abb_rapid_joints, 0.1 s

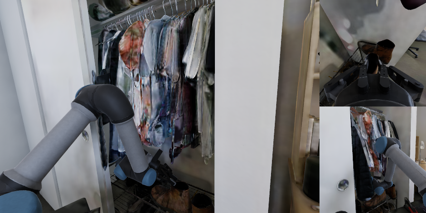R joints -180 -38 112 -188 -142 60, 598 -58 -46, 25 -79 -57, -95 -31 1, 32. Camera -26 -464 496, 79 59 -18, 59 -81 -6
MoveAbsJ [-179.8,-37.9,111.7,-187.6,-142.0,60.0], vmax, fine, tool0;
g_MoveTo 32.4;

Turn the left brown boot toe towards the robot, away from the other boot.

MoveAbsJ [-179.0,-38.4,110.3,-180.4,-144.0,67.0], vmax, fine, tool0;
g_MoveTo 32.2;
